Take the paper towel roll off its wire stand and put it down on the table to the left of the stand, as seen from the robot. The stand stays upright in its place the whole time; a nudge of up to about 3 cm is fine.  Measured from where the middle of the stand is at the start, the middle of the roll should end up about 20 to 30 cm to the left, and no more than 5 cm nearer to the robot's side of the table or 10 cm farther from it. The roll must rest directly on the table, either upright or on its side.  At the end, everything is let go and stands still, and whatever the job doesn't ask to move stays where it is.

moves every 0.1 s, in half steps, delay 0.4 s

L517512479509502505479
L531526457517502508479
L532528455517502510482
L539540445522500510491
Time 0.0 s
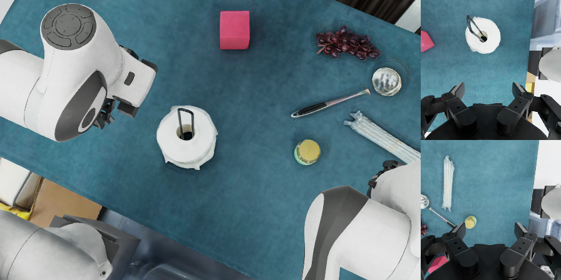C578 R572738271500600501460501409085e523655162 L457740319503600500459501409085e408656210

L542546442525500511500
L547554438529500511500
L534544450524500509500
L532552455524500509500
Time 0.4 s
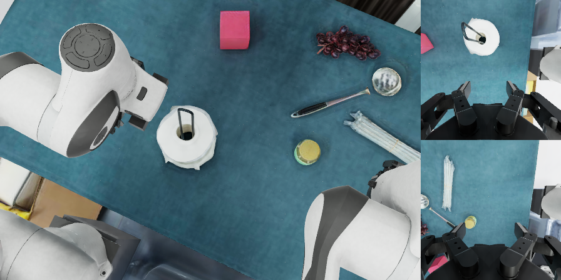C578 R572738271500600501460501409085e523655162 L461742315499600504457503410064e407658207

L534558459526500508500
L542570457528502509500
L533558466521500508500
L531566471521500508500
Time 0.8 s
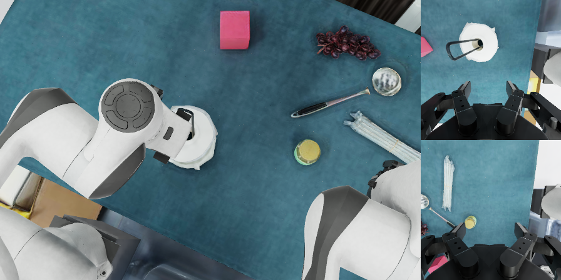C578 R572738271500600501460501409085e523655162 L468748307492598516455510411063e405662201

L530574480523500507500
L536590482525502511500
L526576484517502510500
L522580495516500511500
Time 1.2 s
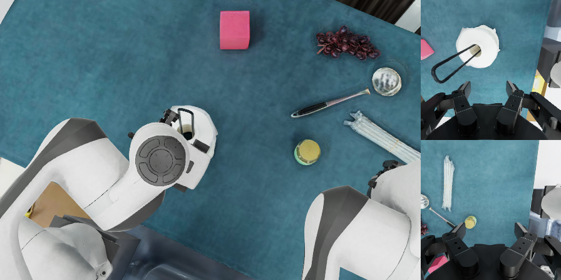C578 R572738271500600501460501409085e523655162 L473756302486595528453518414063e405663199

L518578507515500509500
L515580513515500509500
L512576512512500508500
L509568509506498504500
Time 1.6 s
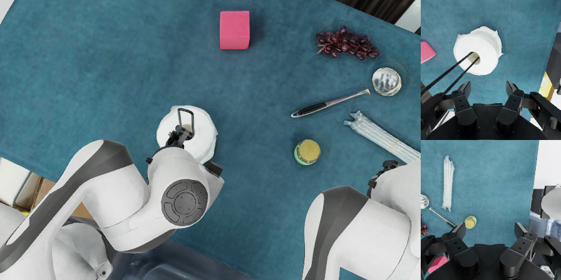C578 R572738271500600501460501409085e523655162 L477765299482590539451526417063e410662199

L508558507
L506548508
L506540508
L505536506
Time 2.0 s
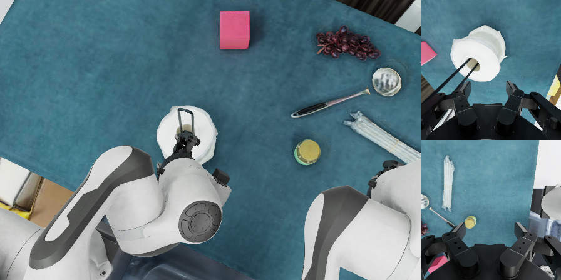C578 R572738271500600501460501409085e523655162 L479774300479586547448531420063e420659202

L507532506
L509532505
L509532505
L508526503
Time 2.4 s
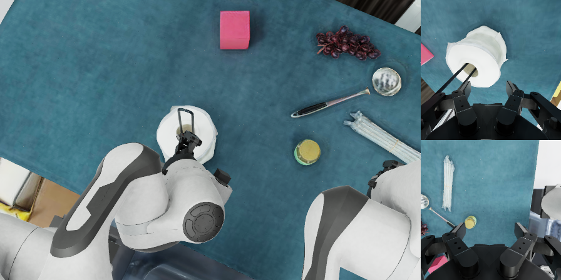C578 R572738271500600501460501409085e523655162 L480779301478585548448532420063e427657205

L507520501
L506514499
L506512499
L505512498
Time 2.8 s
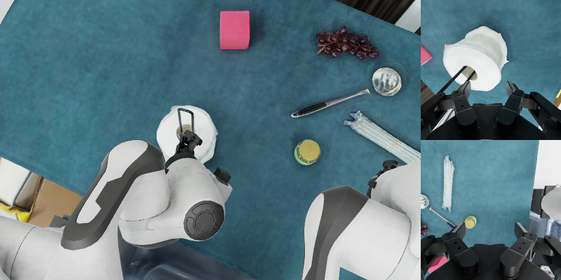C578 R572738271500600501460501409085e523655162 L480782302478585548448532420063e431656207

L504512498
L504512498
L504510500
L504510500
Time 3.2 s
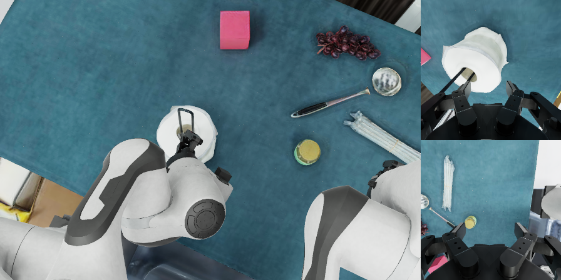C578 R572738271500600501460501409085e523655162 L480783303478585548449531420063e433656208

L504510500
L504512498
L504512498
L504510498
L504508498
L504508500
L503508501
L503508501
L502508499
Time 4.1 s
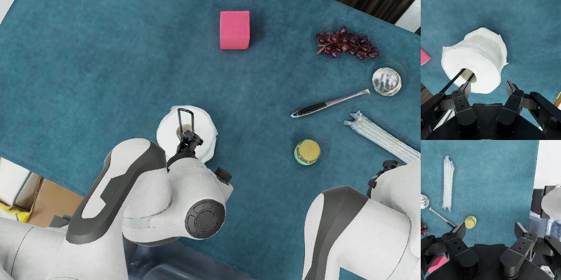C578 R572738271500600501460501409085e523655162 L480784302478585547449531420063e433655209

L504506498
L504506498
L504506498
L502506499
L502508499
L502506499
L502506499
L502506499
L502504499
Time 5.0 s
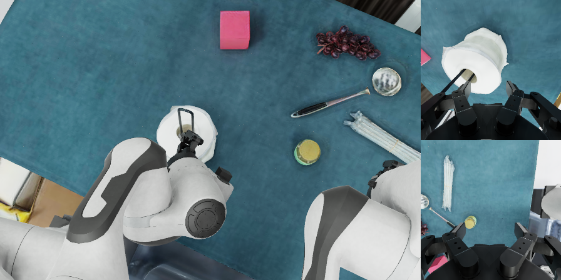C578 R572738271500600501460501409085e523655162 L480784303478585547449531420063e433655209

L506506508
L507506516
L507514515
L506522508
L503530503
L504532498
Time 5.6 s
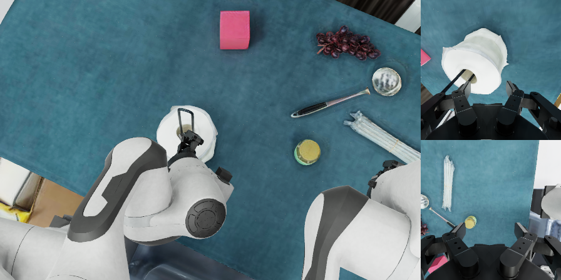C578 R572738271500600501460501409085e523655162 L481784303478585547449531420063e434655210

L502534499
L502534499
L498536501
L494536505
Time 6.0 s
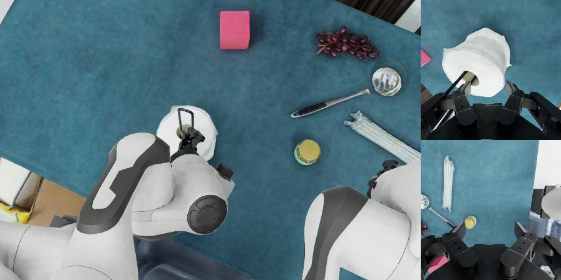C578 R572738271500600501460501409085e523655162 L481786305478585548449532420063e438655212

L495528509e532496536
L496518511e523494536
L502508510497498499485
L508500507497498499485
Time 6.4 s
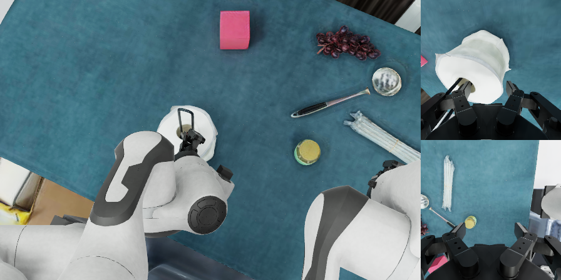C578 R572738271500600501460501409085e523655162 L481791305478585548449532420063e444655215

L507500506497500499460
L503500501498500501460
L498500501498500501460
L496500502498498501460
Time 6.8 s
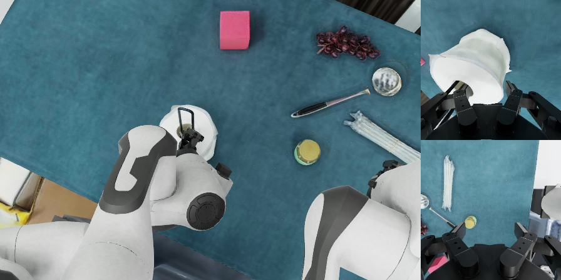C578 R572738271500600501460501409085e523655162 L481793306478585548449532420056e447655218

L496492502498498501462
L496484502498498501462
L496466500499500503462
L495450498
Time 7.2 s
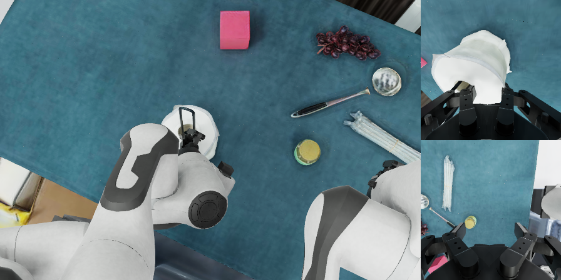C578 R572738271500600501460501409085e523655162 L482793307479585548449532420038e447654219

L494458496
L492468497
L491480500
L487484501e483502486
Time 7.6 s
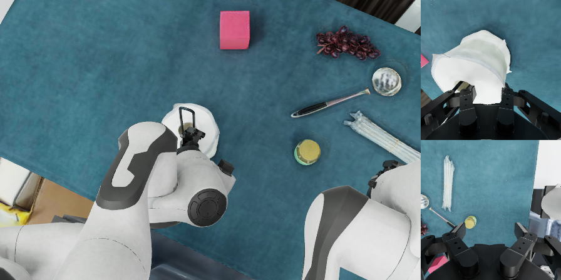C578 R572738271500600501460501409085e523655162 L482790307480586547450532420038e445654219

L487486501
L487488501
L487490501
L487490501
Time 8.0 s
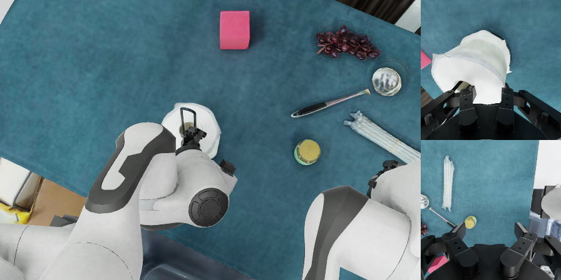C578 R572738271500600501460501409085e523655162 L483787307480586547450532420038e440653218

L487490501
L487490501
L487490501
L487490501
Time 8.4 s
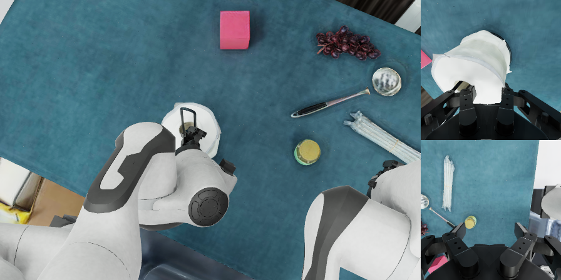C578 R572738271500600501460501409085e523655162 L483787307480586547450532419038e440653218

L490490502
L493492503
L495494502
L496498500
L496500500
L496500500
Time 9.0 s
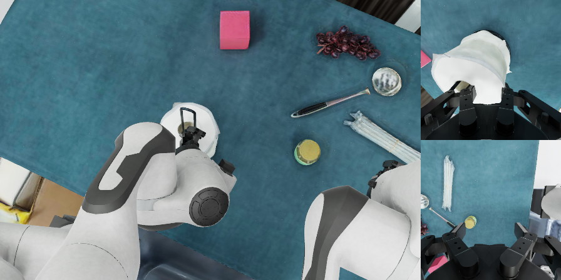C578 R572738271500600501460501409085e523655162 L482786307479586547449531420038e439653218

L496500500
hold
hold
hold
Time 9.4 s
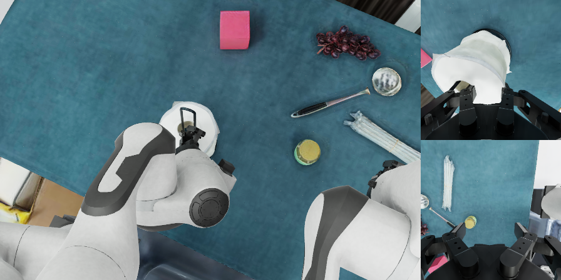C578 R572738271500600501460501409085e523655162 L482786307478585547448531420038e438653217

hold
hold
hold
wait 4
L502470499
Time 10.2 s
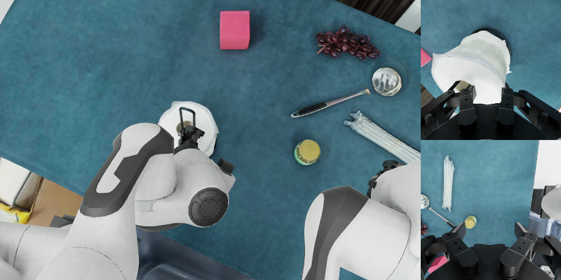C578 R572738271500600501460501409085e523655162 L481786307478585547449531420038e438653216

L502440499
L503400501
L505368502
L507346506
L507334506
L507332506
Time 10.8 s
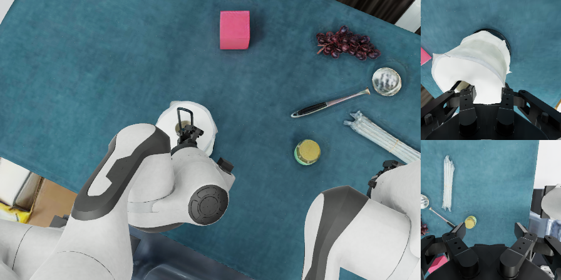C578 R572738271500600501460501409085e523655162 L481782306477586545449529419038e433653214

L505334506
L503336507
L503340507
L503348507
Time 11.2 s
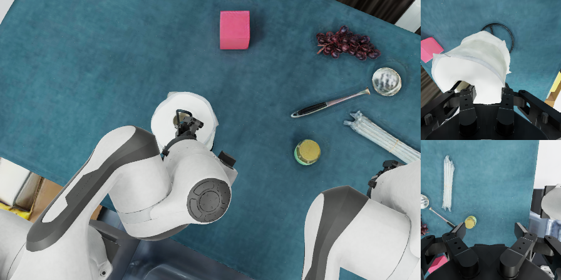C578 R572738271500600501460501409085e523655162 L481762306477586545449529419037e418658204

L505356506
L497372512
L489384520
L469406538500490500490
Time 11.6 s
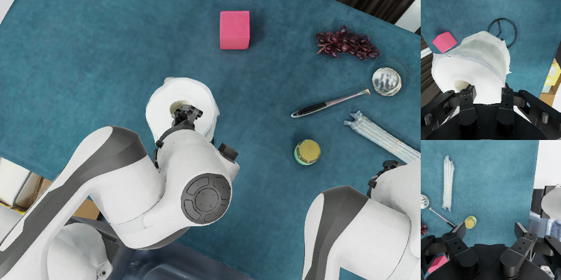C578 R572738271500600501460501409085e523655162 L481739306479586547448531420037e408664197

L449422553501484502490
L452446554502484504490
L439462564502472505490
L431472570503460507490
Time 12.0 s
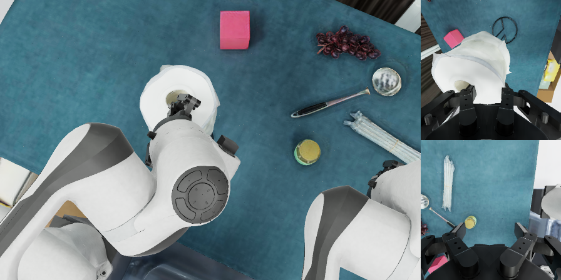C578 R572738271500600501460501409085e523655162 L481721306480586546448531420037e405666195

L444476562506464508490
L441486568505458506490
L436496572505450506490
L449496562505458506490
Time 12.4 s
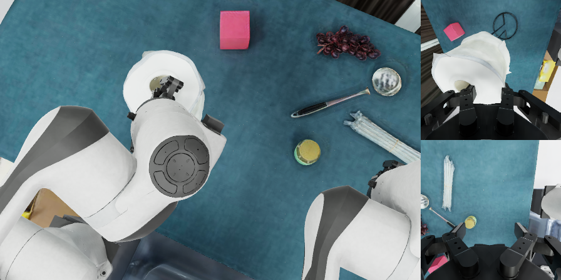C578 R572738271500600501460501409085e523655162 L474715310479588542455529416037e407666194

L444506567504454505490
L441514568504450505490
L452508559505458506490
L447518563503456507490
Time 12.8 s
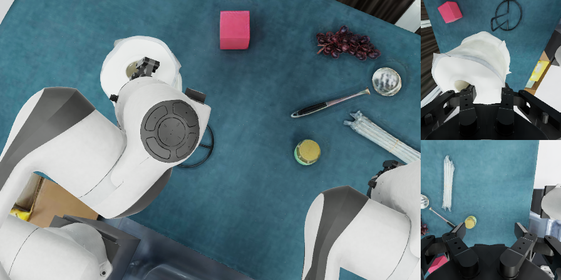C578 R572738271500600501460501409085e523655162 L465715316471588537470528409037e413665194

L446526566505450506490
L456518559505460506490
L455530562505456506490
L456542563505452506490
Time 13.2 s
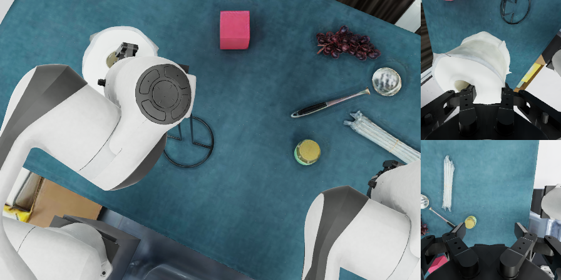C578 R572738271500600501460501409085e523655162 L457719320465589530487527405037e419662198

L467530559506460508490
L466544561506458508490
L468552565508454507490
L474540560508462507490
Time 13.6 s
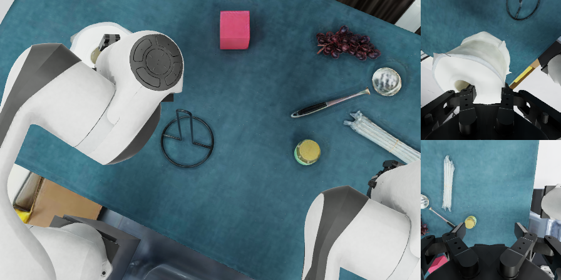C578 R572738271500600501460501409085e523655162 L451725324461590521506525403037e424658203

L474552560508460507490
L472562561508454507490
L479548555508464507490
L478560554505460506490
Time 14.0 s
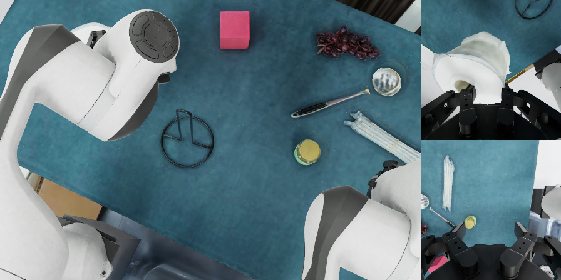C578 R572738271500600501460501409085e523655162 L446733327458590511525523406037e429655210

L478568554505456506490
L483554551507464506490
L483564551507460506490
L485574550507456506490
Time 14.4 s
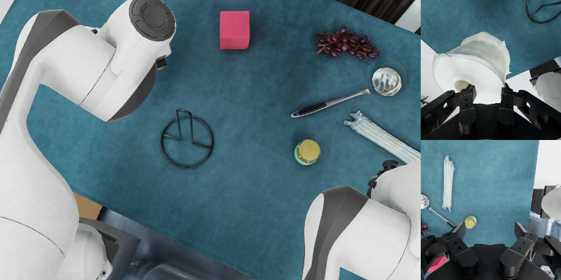C578 R572738271500600501460501409085e523655162 L443741329456590502542523412037e433651219

L488558547507464506490
L488570547505462506490
L490580546505456506490
L491564543505464506490
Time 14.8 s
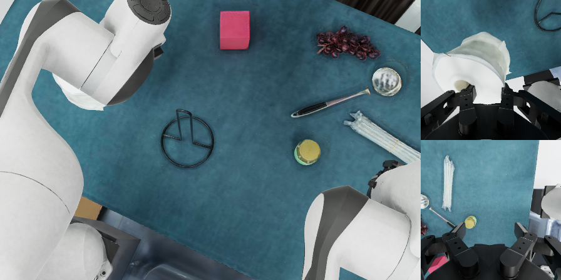C578 R572738271500600501460501409085e523655162 L440750330456590493557522421037e435649229

L493576543504462505490
L493584543504456505490
L495568542504466505490
L495578542504470505490
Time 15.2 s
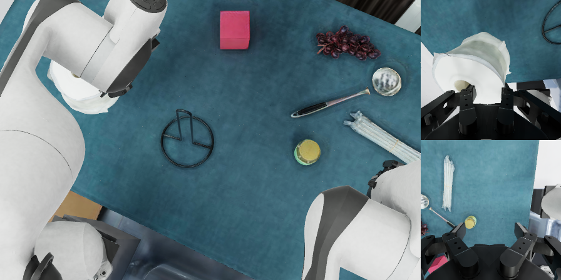C578 R572738271500600501460501409085e523655162 L439760331458589484571522433037e435648240

L496588541506474504490
L497576538506478504490
L498584536506484504490
L498590534506490504490
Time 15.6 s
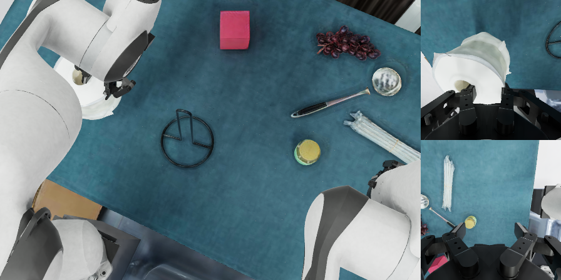C578 R572738271500600501460501409085e523655162 L439769331461589475582521446037e433648251

L498588536506494504490
L499586531506496504490
L499570531507496501490
L499556531507496501490
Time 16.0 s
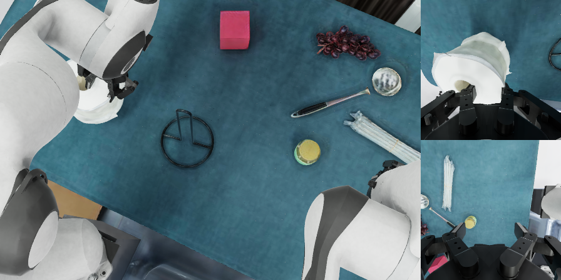C578 R572738271500600501460501409085e523655162 L439779332463589472586521454037e431649262

L497538532507496501527
L495524533508496503527
L495518533508496503527
L495514533510496502520
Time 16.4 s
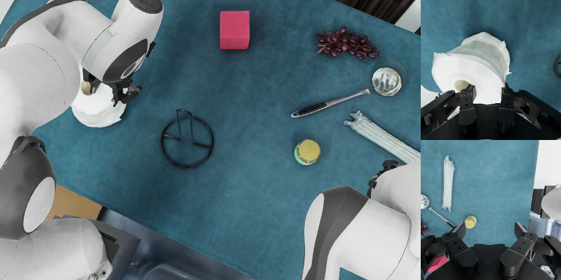C578 R572738271500600501460501409085e523655162 L439789332463588471586521454037e429651271

L494516531507496501511
L493516529507496501500
L493518527507496501500
L494518527507496501500
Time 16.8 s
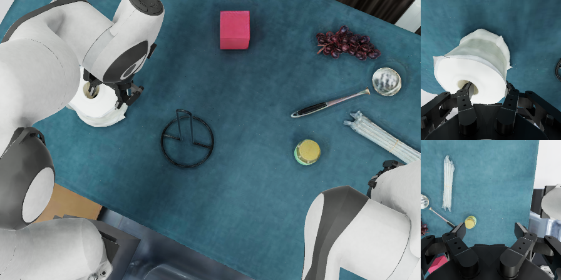C578 R572738271500600501460501409085e523655162 L439791332463588471586522454057e428652273

L494518527507496501500
L494518527507496501500
L494518527507496501500
L494518527507496501500
L496518521
L502502514
L506484508
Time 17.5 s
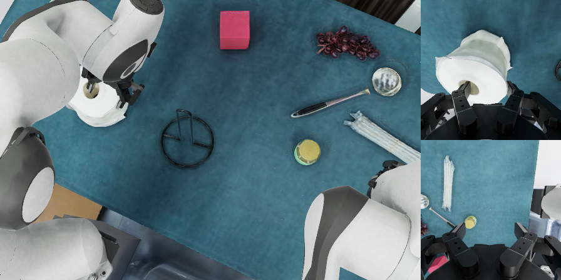C578 R572738271500600501460501409085e523655162 L439791333463588472586522455064e428652273

L511452504
L514426498
L516394491
L516370482
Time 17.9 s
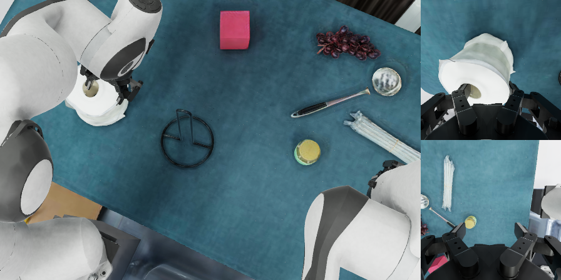C578 R572738271500600501460501409085e523655162 L438792335463589473587523457064e428652274

L511392480
L505426478
L503460477
L504482474493504499500
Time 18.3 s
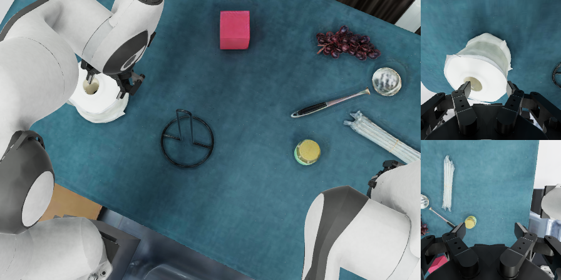C578 R572738271500600501460501409085e523655162 L440785337463589474588524458064e429651270

L504492474492502497500
L506492473492502497500
L506492473492502497500
L504492474492502497500
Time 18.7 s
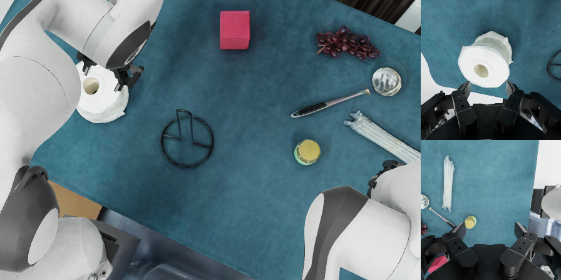C578 R572738271500600501460501409085e523655162 L440774338462589476587526458064e431649262

L504492474493502499500
L505492476493502499500
L505492476493502499500
L505492476493502499500
L505492476493502499500
L505492476493502499500
L506492480495502498500
L502492486
L500494491
L498494495
L498496495
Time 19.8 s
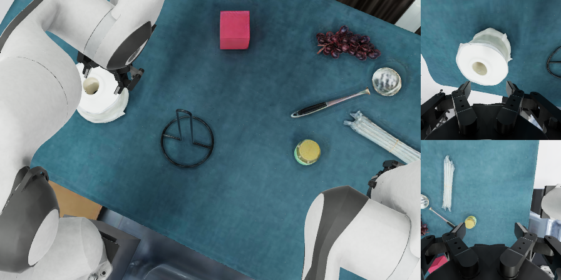C578 R572738271500600501460501409085e523655162 L441774336462589474587525457064e431649262

L498496495
L498496495
L498494495
L498494496
L498494496
L498496496
L498496496
L498498496
